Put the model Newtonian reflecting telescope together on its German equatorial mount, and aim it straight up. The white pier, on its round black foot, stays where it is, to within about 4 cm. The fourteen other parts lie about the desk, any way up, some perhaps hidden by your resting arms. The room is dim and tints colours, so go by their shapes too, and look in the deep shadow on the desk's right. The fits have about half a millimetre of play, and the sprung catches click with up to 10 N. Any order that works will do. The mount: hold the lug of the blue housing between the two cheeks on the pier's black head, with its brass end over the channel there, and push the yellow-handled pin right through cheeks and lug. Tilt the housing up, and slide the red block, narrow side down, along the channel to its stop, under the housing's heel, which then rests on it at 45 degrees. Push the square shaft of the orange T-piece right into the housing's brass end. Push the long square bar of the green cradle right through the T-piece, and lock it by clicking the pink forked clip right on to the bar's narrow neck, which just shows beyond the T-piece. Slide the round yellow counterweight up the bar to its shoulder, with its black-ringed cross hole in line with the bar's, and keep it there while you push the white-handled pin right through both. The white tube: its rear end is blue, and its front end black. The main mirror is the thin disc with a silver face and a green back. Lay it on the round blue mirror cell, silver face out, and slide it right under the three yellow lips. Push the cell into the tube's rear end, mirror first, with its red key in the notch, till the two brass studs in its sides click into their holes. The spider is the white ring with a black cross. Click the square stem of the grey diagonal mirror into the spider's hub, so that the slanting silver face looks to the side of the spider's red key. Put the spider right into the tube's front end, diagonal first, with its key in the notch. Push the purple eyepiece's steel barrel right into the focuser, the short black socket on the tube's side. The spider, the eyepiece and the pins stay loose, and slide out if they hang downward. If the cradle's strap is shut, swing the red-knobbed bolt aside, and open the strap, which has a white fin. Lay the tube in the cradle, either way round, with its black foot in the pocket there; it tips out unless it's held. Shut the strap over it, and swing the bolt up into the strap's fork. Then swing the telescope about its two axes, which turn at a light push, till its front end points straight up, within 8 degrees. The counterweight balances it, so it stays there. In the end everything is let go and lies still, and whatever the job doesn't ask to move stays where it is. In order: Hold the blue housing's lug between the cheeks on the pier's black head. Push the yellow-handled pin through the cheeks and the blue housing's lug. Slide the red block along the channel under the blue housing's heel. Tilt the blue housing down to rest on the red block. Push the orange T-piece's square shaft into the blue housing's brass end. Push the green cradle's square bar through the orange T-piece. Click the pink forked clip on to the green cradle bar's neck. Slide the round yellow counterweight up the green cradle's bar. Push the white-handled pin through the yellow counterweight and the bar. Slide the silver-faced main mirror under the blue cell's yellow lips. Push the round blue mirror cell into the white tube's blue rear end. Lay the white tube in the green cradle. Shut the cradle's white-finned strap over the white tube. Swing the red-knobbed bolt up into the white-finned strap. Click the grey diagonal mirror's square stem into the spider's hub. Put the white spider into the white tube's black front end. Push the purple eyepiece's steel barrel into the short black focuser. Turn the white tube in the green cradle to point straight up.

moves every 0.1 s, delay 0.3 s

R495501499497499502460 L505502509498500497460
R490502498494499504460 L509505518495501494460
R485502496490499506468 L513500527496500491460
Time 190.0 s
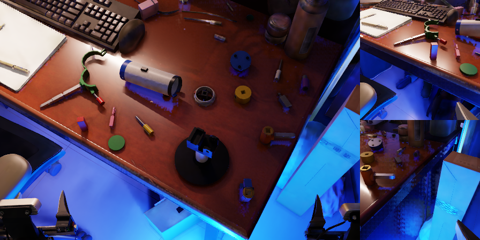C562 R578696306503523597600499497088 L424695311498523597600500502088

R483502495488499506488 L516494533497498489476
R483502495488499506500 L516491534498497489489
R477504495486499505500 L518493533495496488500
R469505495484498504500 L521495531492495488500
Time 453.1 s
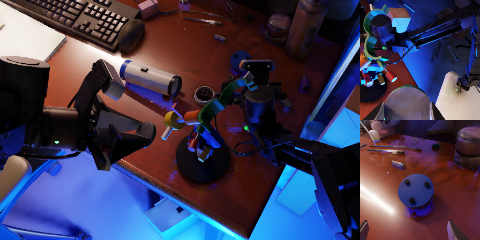C562 R538706391497532595600505502073 L485635314586549516538462415041

R501506508500501493500
R501504505500501495500
R502503505500501497500
R502503506
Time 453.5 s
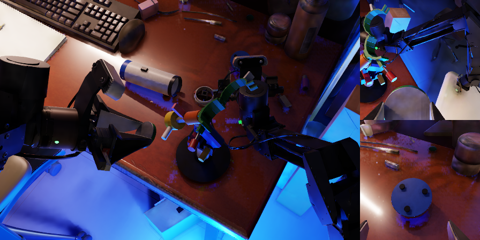C562 R538708395501532595600495500073 L485635314586549516538462415041

R502504507
R502504506
R502503503
R502502501
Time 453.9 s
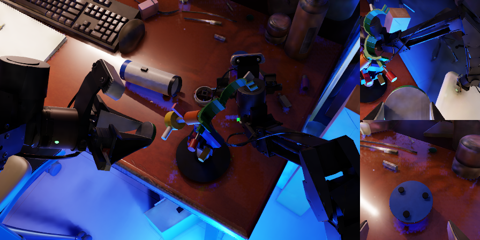C562 R538709398502532595600493500073 L485635314586549516538462415041

R502501500
R502501500
hold
hold
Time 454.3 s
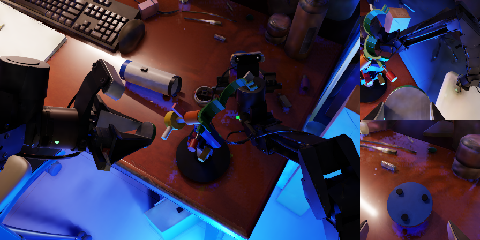C562 R539709398502532595600493500073 L485635314586549516538462415041

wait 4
R500503504
R499505509499500499500
R498506511
R498506510498500499500
R498506510
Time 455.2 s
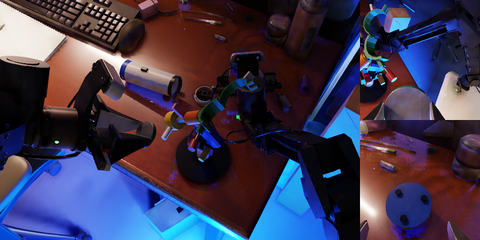C562 R539710400503532595600492500073 L485635314586549516538462415041

R499505509
R500503506
R499502505
R498502506
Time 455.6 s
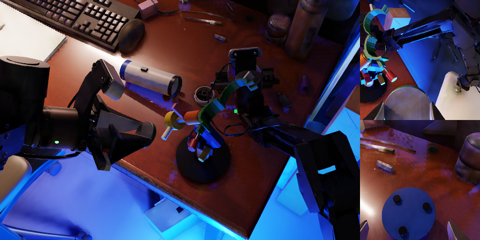C562 R539712404504534594600491499073 L485635314586549516538462415041

R498503507
R499503506
R499502506
R499501504
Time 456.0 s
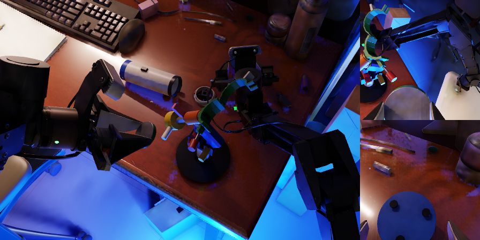C562 R539713406504534594600491499073 L485635314586549516538462415041

hold
hold
hold
hold
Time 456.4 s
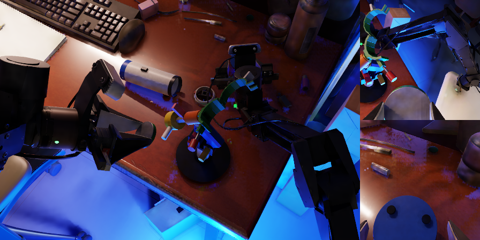C562 R539714408504534594600491499073 L485635314586549516538462415041

hold
hold
R500501500500500500460
R500501501500500500460
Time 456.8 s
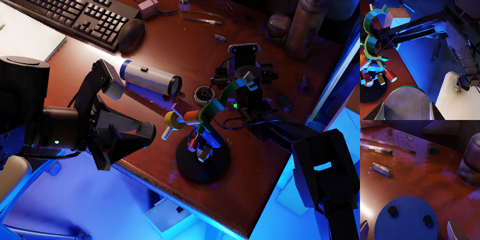C562 R539714408503534594600491500073 L485635314586549516538462415041

R500501501500500500460
R500501500500500500460
R500500500500500500460
R500500500500500500460
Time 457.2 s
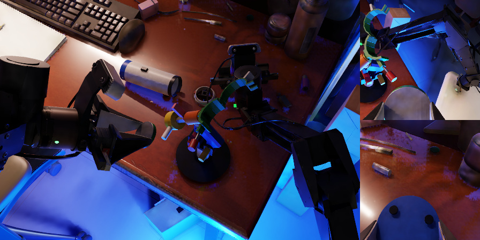C562 R539714408503534594600491500056 L485635314586549516538462415041

R502495498 L494504500498497503490
R503489496 L488509500496494505490
R507479489500500502490 L480515499493490508490
R509469484501500505490 L475519498491488510490
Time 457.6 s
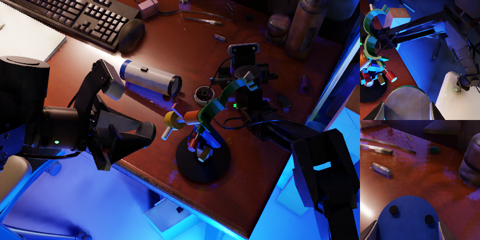C562 R539714408503534594600491500055 L485635314585549516538462416041

R508470477501501512490 L472522497489487512490
R506480470500501518490 L471523497489488512490
R503489466499500522490 L471522497489488512490
R503488465499500523490 L471522496489488512490
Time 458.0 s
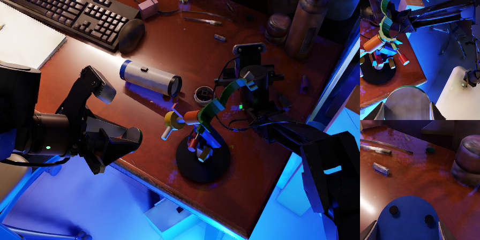C562 R542707401501536593600496500055 L477641313576561522553461425041

R502485465500501524490 L476518496491490511490
R502486465500501524490 L480515497492492509490
R500488478501501517490 L488509498495495505490
R499489478500501516490 L492507499497496503490
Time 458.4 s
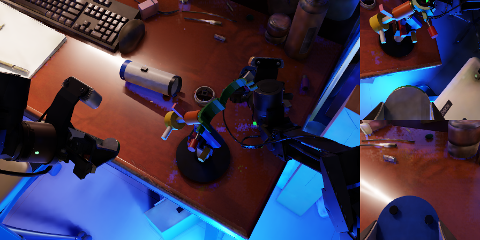C562 R543706387492539592598521499055 L467648313563574524568462438041

R499489470499500518490 L493506499497497503490
R498490475500500515490 L494505499497497503490
R497489475500500515490 L496503499498498502490
R496490469499499517490 L498502500
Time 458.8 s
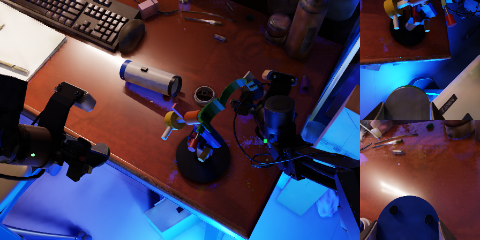C562 R543705375485540590591541497055 L463651312558578524573463442041

R494490472499499516490 L498501500
R493490471500499516490 L498501500
R493490467499498517490 L498501500
R493490468499498516490 L499502500
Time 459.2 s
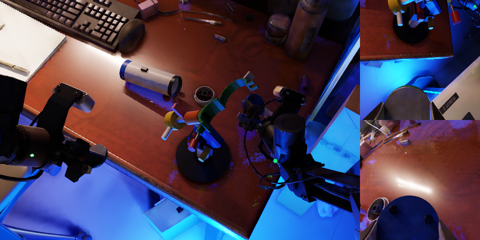C562 R542704364477539589582557496055 L463651312557579524574464443041

R491489469499498516490 L499502500
R490490466498498517490 L499502500
R490491468498498516490 L499502500
R490490468498498517490 L499502500
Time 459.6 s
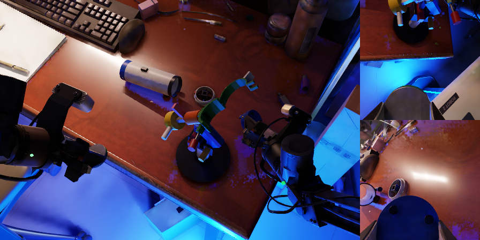C562 R539702352469536588571571496055 L463651312557579524574464443041

R489489466497498518490 L499502500
R490489472498498516490
R489489472497498517490
R487488469495499519490
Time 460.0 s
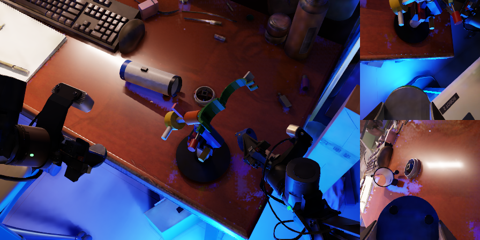C562 R536700338459533585556583494055 L462651312556579524575464444041

R489489476496499515490
R490489477496500516490
R488489473494500518490
R483486471493499522490
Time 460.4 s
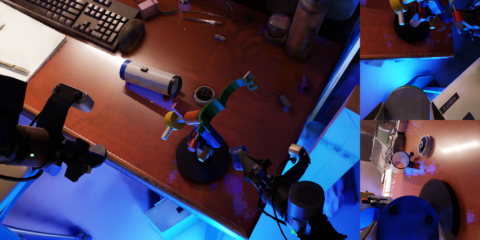C562 R531697328451528582538592492055 L462652312556579524575464444041

R482485473492500522490
R481485476492499522490
R481484479492499523490
R479484480492498523490
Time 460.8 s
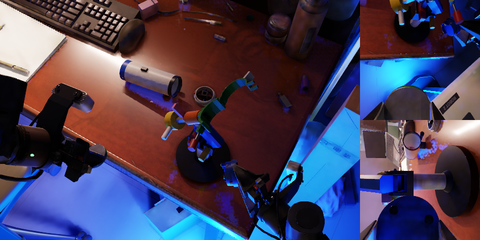C562 R524693317443522579516597484055 L462652312556579524575464444041

R477482482492498523490
R475482485492498523490
R475482486492497523490
R473479489492497524490
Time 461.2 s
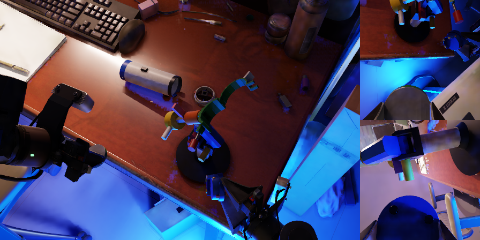C562 R515688309435514575491596475055 L462652312556579524575464444041

R472477491492498524490
R471477494492498524490
R472478497492498523490
R471479499491498523490
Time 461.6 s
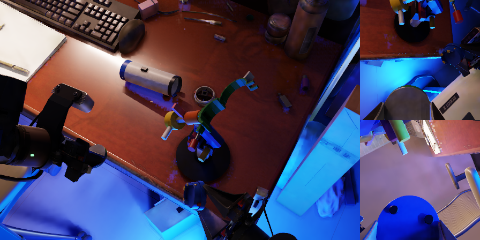C562 R503684304429504571468588464055 L462652312556579524575464444041

R470479500491498523490
R470479503490498523490
R470479505490498523490
R469479507490497523490
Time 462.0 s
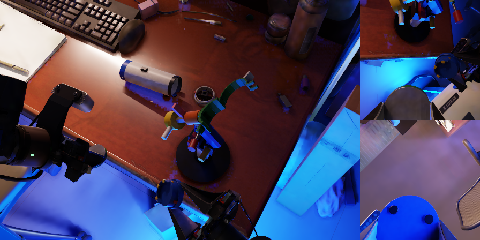C562 R491678304428492569448572454055 L462652312556579524575464444041

R469480508491497523490
R482486504494498516490
R485487504494498514490
R482486506494499514490
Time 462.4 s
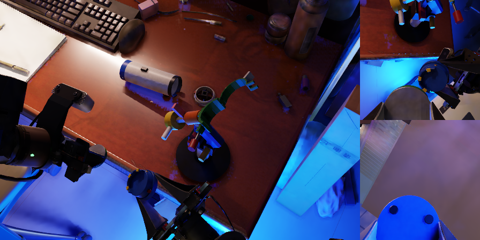C562 R478672308429480568433551445055 L462652312556579524575464444041

R481487505494498514490
R490491502496499510490
R492492502497499509490
R491491502498499509490
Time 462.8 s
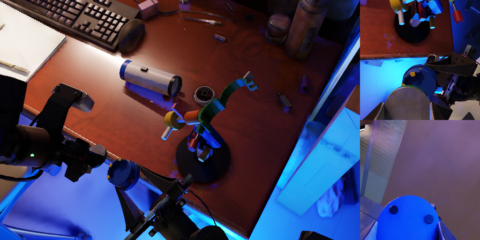C562 R471668311432474568428536441055 L462652312556579524575464444041

R491491501498498508490
R494492501498498507490
R494493501498499506490
R494494500498499506490
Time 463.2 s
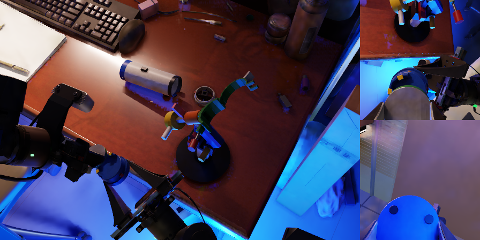C562 R467666312433471568426528439055 L462652312556579524575464444041

R494494500498499506490
R495494500498499506490
R497494500498499505490
R499496499499499503490
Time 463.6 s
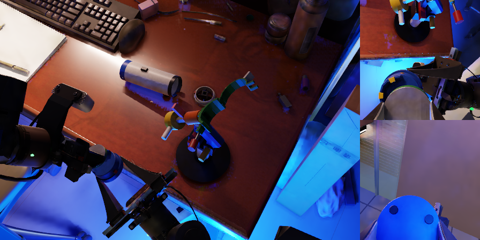C562 R464665313434468568425523438055 L462652312556579524575464444041

R500497499
R500498499
R500498499
R501498498
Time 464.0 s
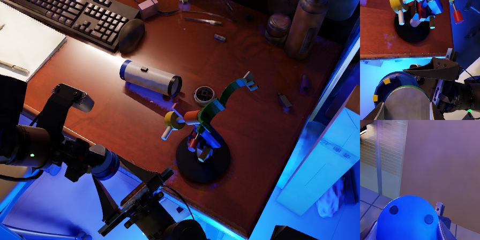C562 R463664313435467568425520437055 L462652312556579524575464444041

R501498498
R500498498
R501498499
R501499499
R501498498
R501498498
R500498498
R500498498
R501498499 L501503500
R501498499 L502507500
R501498499 L503508501
R501498498 L503506502
R500498498 L502503502
R501498499 L502502502
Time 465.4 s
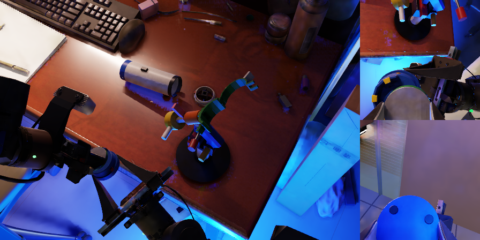C562 R463664313435467568425520437056 L463654312556580522575463445041

R501498499 L502502501
R500499499 L502502501
R501499499 L502502501
R501498499 L502502501
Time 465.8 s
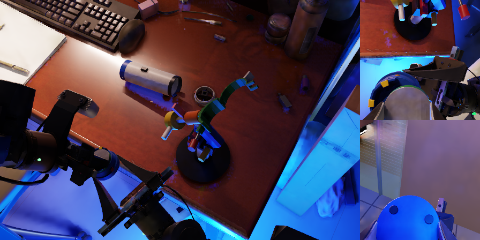C562 R463664313435467568425520437056 L463656312556580523575463445041

R501498499 L502502501
R500499499
R500498499
R501498499 L500498502
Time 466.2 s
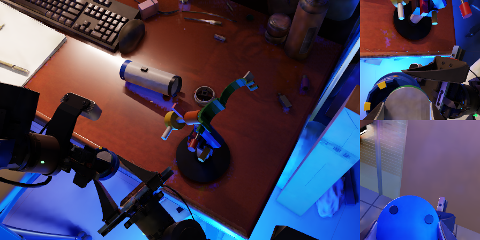C562 R463664313435467568425520437056 L464658312556580523575463445041

R501498499 L500498501
R500498498
R501499499
R500499499
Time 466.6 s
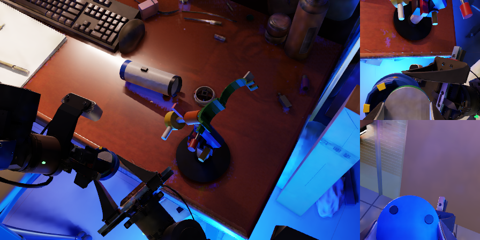C562 R463664313435467568425520437056 L464658312556580523575463445041

R501498499
R501498499
R501498499
R501498499
R500499499
R500499499
R501498499 L500501500
R501498499 L501502500
R500498499 L501503500
R500498499 L501503500
R500498499
R500498499
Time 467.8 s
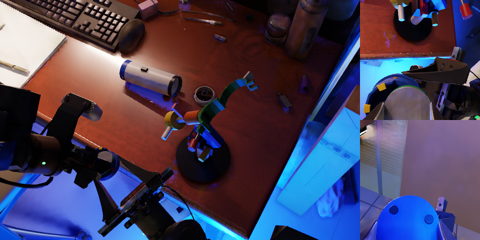C562 R463664313435468568425520437056 L464658312556579524575464445041

R500498499
R500498499
R500498499
R500498498
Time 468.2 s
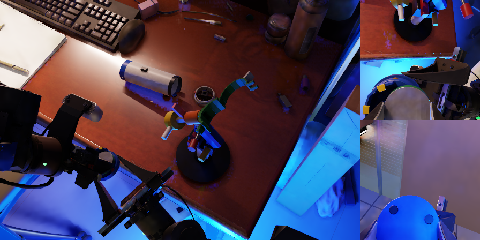C562 R464664313435468568425520437056 L464659312556579524575464445041

R500498498
R500497499
R500497499
R500497498
R500498499
R500498499
R500497499
R500497498 L501500499499500500514
R500498499 L501500500499500500507
R500497499 L500500500499500500505
R500497499
R500497499
R500497499
R500497498
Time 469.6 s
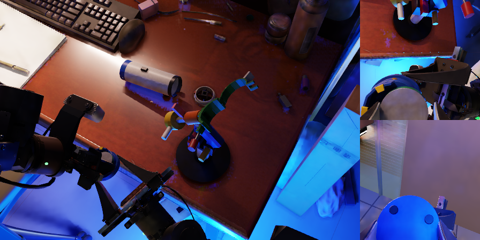C562 R464664313435468568425520437056 L465659312556580523575463445048

R500497499
R500498499
R500498499
R500498499
R500498499
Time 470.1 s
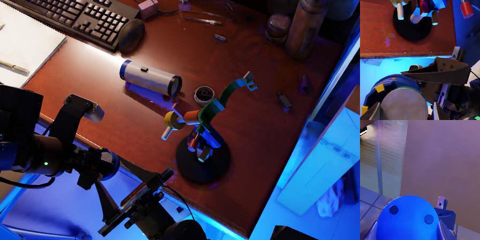C562 R464664313435467568425519437056 L465659312556580523575463445048

R500498499
R500498499
hold
L499497500
L498494500
L497492500
L497493501
L495496502499503502500
L493499502498505504500
L492502502497506505500
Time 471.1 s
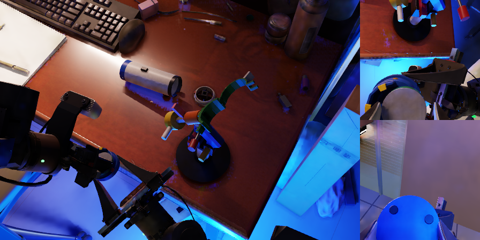C562 R464664313435467568425519437056 L464656312556579523575463445048

L492502501497506506500
L494502500498504504500
L496502499499501503500
L497501499
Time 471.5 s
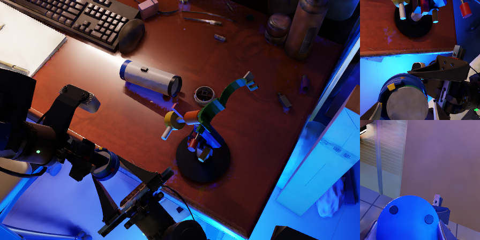C562 R464664313435467568425519437056 L462655314554583517573464442048

L498501500
L498502500
L497502500
L497502500
